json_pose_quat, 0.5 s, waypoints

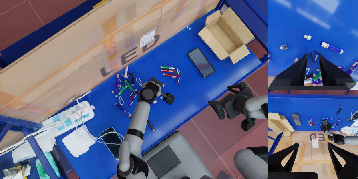R 269 -246 326, 54 1 -84, -2 100 0, 89. L 462 -109 12, 1 1 -100, -41 91 1, 34. Camera 316 97 1102, 19 -13 -97, -58 -82 0
{"right": {"position": [0.269, -0.246, 0.326], "rotation": [0.279, -0.008, 0.960, 0.002], "gripper": 0.089}, "left": {"position": [0.462, -0.109, 0.012], "rotation": [0.006, -0.209, 0.978, 0.005], "gripper": 0.034}}

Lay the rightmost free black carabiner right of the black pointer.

{"left": {"position": [0.462, -0.109, 0.013], "rotation": [0.006, -0.207, 0.978, 0.003], "gripper": 0.021}}
